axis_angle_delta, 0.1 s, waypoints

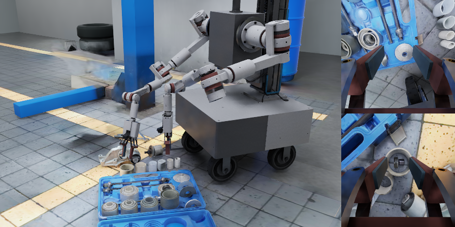R 588 -51 120, 25 22 -94, 64 -76 -1, 39. L 420 147 217, -1 1 -100, -42 -91 -1, 50. Camera 935 1620 980, -32 -88 -34, -94 34 0

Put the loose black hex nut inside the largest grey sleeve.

right position: -4.4 -3.9 7.2; rotation: -0.95 0.17 -0.26 1.0; gripper: 3.8
left position: 0.1 0.0 0.0; rotation: -0.89 0.30 -0.35 0.4; gripper: 5.1
